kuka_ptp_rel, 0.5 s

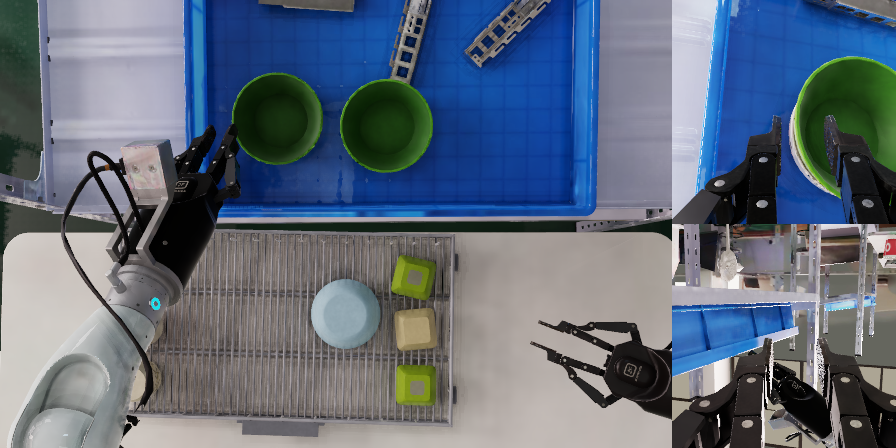R joints 69 -46 -54 39 -31 -75 158, 467 -74 329, 33 90 -29, -94 34 -2, 25. L joints -114 39 78 -59 93 46 -107, 709 349 434, 78 -15 -61, 3 -96 28, 25. Camera 542 163 1366, 6 4 -100, 3 -100 -4

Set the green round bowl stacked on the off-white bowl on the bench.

R: GRIP(26.3)
L: PTP_REL {A1 0.97, A2 1.16, A3 -0.11, A4 1.73, A5 -0.29, A6 -1.02, A7 0.89}
L: GRIP(26.1)
